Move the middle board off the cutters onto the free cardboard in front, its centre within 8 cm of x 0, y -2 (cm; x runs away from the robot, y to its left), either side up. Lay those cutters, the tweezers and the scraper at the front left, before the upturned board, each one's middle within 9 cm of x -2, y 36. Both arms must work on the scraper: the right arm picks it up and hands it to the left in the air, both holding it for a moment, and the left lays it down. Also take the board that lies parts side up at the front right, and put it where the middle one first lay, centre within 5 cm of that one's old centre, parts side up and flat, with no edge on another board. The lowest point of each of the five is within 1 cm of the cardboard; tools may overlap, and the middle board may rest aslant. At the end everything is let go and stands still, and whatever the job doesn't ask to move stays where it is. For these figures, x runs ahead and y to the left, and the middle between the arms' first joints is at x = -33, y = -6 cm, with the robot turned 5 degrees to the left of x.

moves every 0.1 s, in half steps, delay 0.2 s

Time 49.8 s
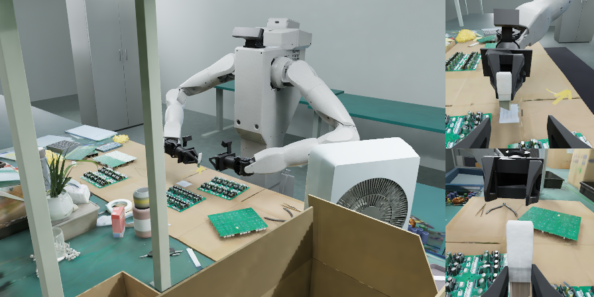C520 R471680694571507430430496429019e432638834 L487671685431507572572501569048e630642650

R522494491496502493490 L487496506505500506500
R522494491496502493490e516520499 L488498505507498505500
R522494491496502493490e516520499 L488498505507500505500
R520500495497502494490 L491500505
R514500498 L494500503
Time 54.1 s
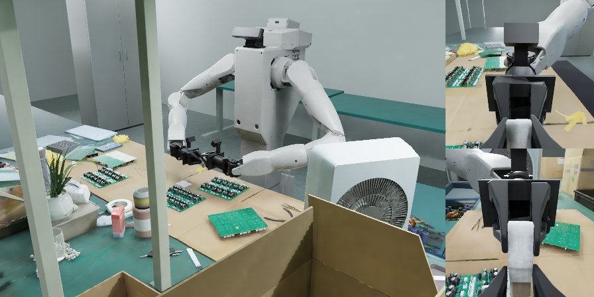C520 R476679692569500428428499431039e435642834 L474671692430500571571500570019e619651653

R482502519 L519500488
R468502534 L537502469
R455504546 L555514456489502491490
R445504550 L560524456480500481490
R444504551 L563528457474500475490
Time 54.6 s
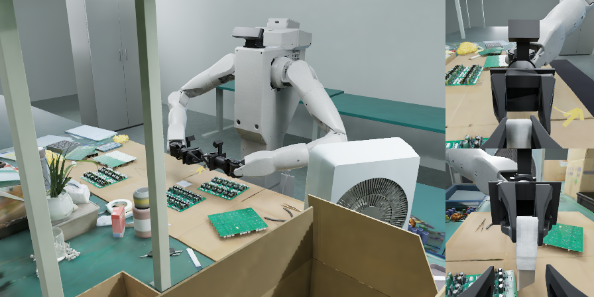C520 R474678696570499429429499430043e434640837 L479673688430503572572500570019e623647652

R444506551 L562518461473500476490
R446506551 L560520459473500476490
R446504551 L561524464476500476490e546458491
R446504551e502474536 L561526464474500475490e543460494
R446504551e504476534 L563524465474500475490
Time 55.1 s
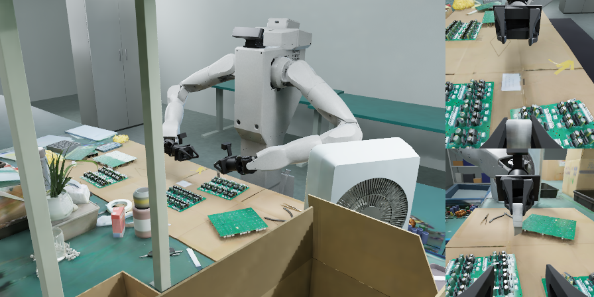C520 R462678708570499429429499430043e433632845 L494680678434534567572501570019e635635647

R451508550 L564524467476502476490
R456510550 L564524464476502476490
R470504530 L560522462474500475490
R484502512 L561520466474502475490
R494502503 L561520466476502476490
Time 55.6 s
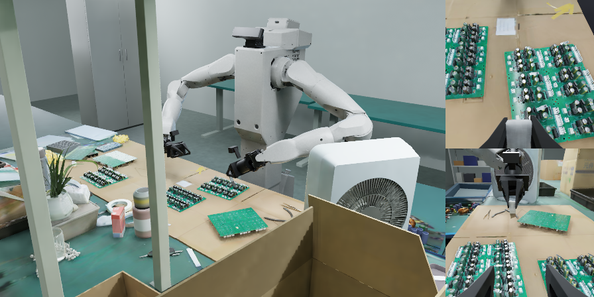C520 R452678718570500428428499430043e433627850 L508687669445562556571501570019e643625646

R496500501 L561522464476500476490
L561522464474500475490
L561522466474502475490
L558520466476502476490
L560520465476500476490
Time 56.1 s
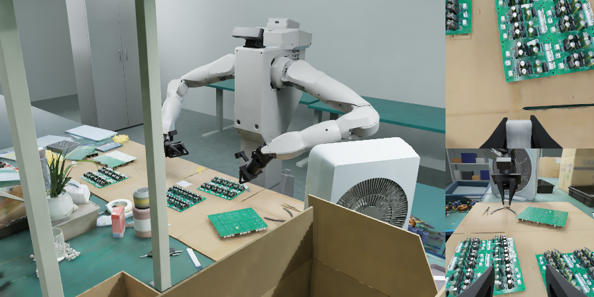C520 R451679719569501428428499431043e433626851 L523693660462584539572501570019e649618645

L560520465476500476490e517490507
L561520466476500476490e514492506
L562526471477500475490
L568530477480500472490
L561524469477500475490
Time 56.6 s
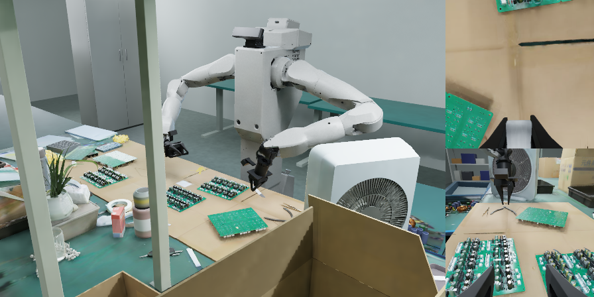C520 R451679719569500428428499431043e433626851 L538699650481597517572502569019e652614646

L554518465476500476490
L550526466476500476490
L547536471476500476490
L532552488487500485490
L513562496
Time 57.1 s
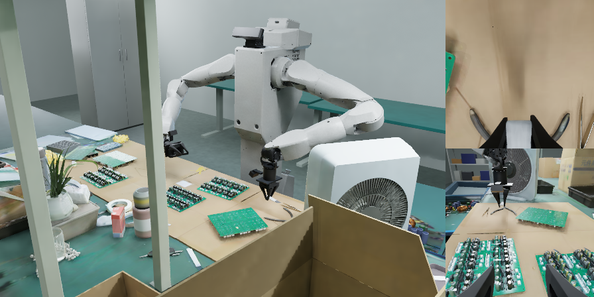C520 R451679719569500428428499431043e433626851 L553707642504600495572501569019e652614646

L506552497
L505538506
L501522507e501520510
L501516507e501518510
L505512512504500499520
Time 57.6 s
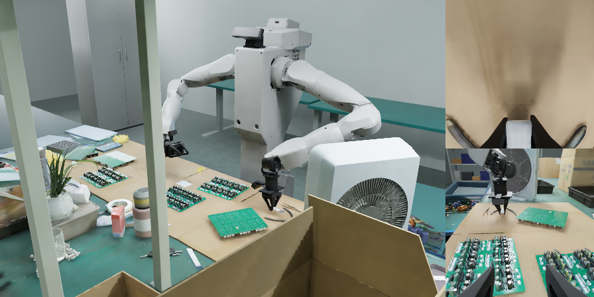C520 R451679719569500428428499431043e433626851 L555717640506600492572501570019e651617646

L506508513504500499520
L504502507501502499518
L504502507
L501482504
L503462506
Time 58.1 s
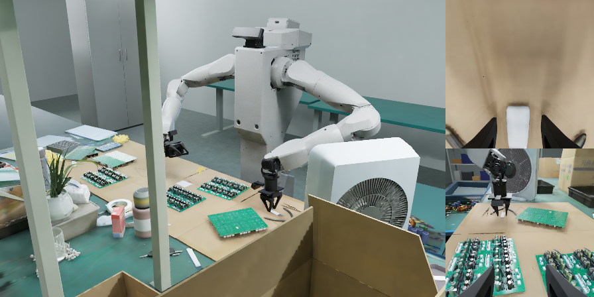C520 R451679719569500428428499431043e433626851 L554717640505600492572502569038e651618647

L503446503
L502438496
L500458494
L500466497
L500466503
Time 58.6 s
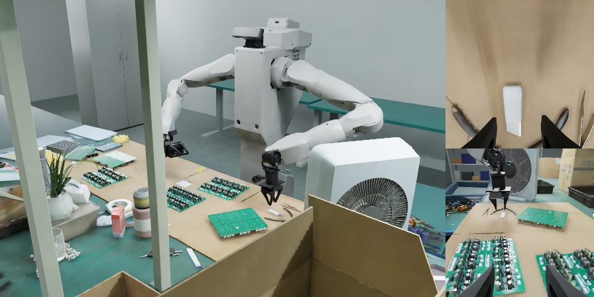C520 R451679719569500428428499431043e433626851 L555707641505600492573501569038e653614647

L503464503
L504474502
L503480500e508498506
L501482501e507500505
L504488507
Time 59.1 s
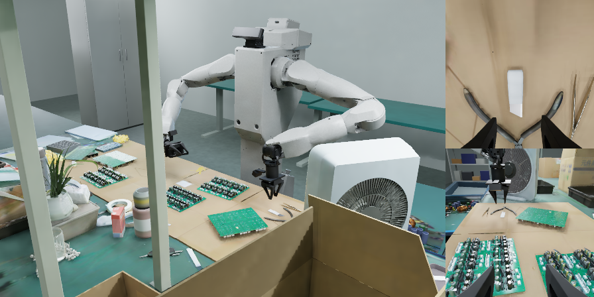C520 R451679719569500428428499431043e433626851 L555700640506600493572501569038e654611646

L511494515
L507488507
L506486503
L504488502
L501490501
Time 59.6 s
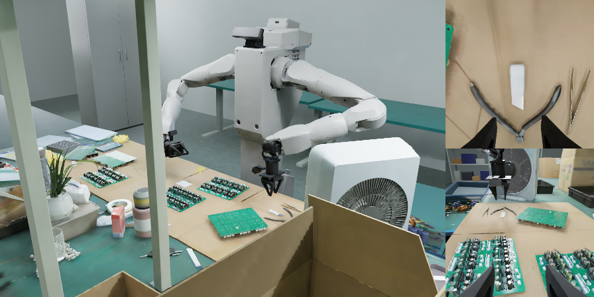C520 R451679719569500428428499431043e433626851 L555697641506600493573501569038e655611647

L500494500
hold
hold
hold
hold
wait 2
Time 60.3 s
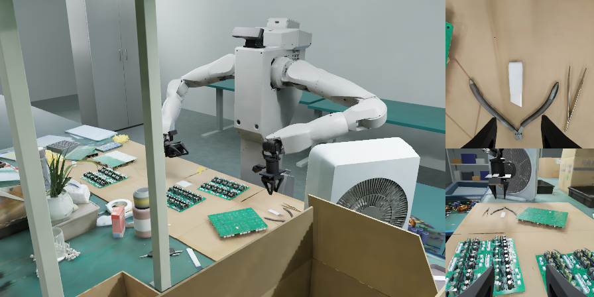C520 R451679719569500428428499431043e433626851 L555696641506600493572500569038e655610647

hold
hold
hold
hold
hold
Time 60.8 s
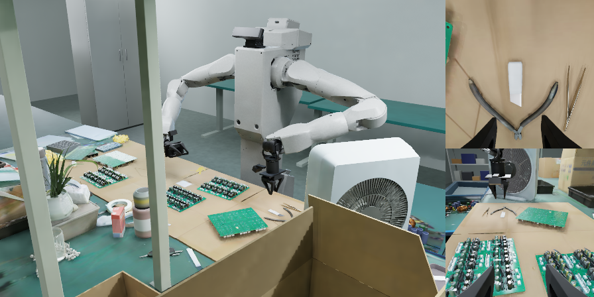C520 R451679719569500428428499431043e433626851 L555696641506600493572500569038e655610647

hold
hold
hold
hold
hold
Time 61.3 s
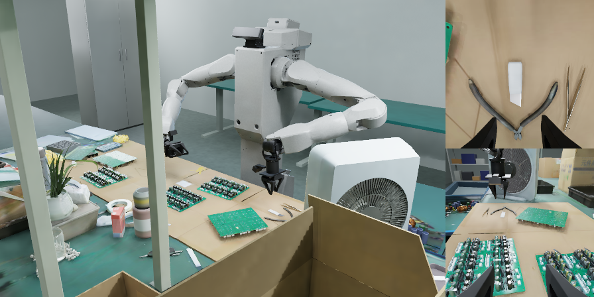C520 R451679719569500428428499431043e433626851 L555696641506600493572500569038e655610647

done
